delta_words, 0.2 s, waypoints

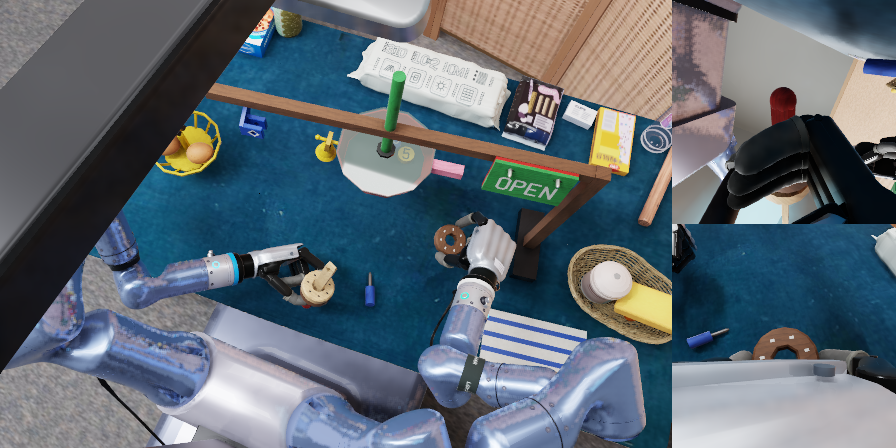R 213 946 316, -57 69 45, 58 -5 82, 58, tips -23 68 136, -29 143 136, -29 83 76, -47 87 73, -63 88 64. L -44 983 222, 69 -7 -72, 71 26 66, 19, tips 32 88 132, 37 127 130, 36 85 76, 53 87 71, 70 91 66. Camera 1083, 0 94 35, 100 0 0

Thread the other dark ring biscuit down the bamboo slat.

R left 18 up 19 near 10 ccw 10 tipleft 1 close 46t500500500i500499500 L right 0 tipaway 0 close 18t500500500i500500500
